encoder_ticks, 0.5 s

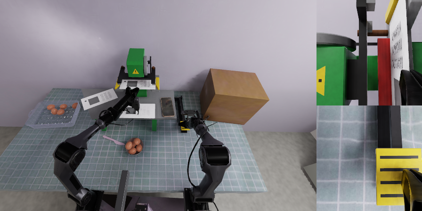R joints 0 98 -61 6 27 -5, 416 -288 86, 47 1 -88, 2 -100 0, 0. L joints -27 105 -85 18 -17 78, 528 49 308, 87 -50 0, 1 0 -100, 2. Camera -69 -65 893, 63 -2 -78, 0 -100 3
2051,3168,1349,2115,2353,1993,0,1742,3240,1083,2248,1849,2936,2

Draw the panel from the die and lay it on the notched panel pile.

2051,3168,1349,2115,2353,1993,0,1639,3031,1378,1969,1771,3202,0
